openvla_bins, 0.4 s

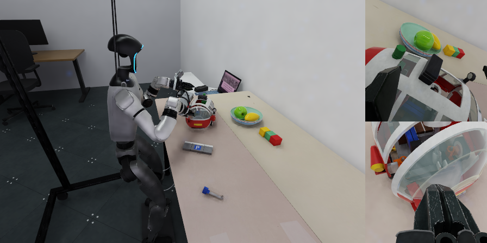R 45 -41 973, 47 20 86, 83 22 -51, 0. L 53 -195 1059, 98 19 4, 4 1 -100, 81. Camera 587, 0 -85 -53

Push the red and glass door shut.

127 124 136 138 131 125 0 128 128 128 128 128 128 255
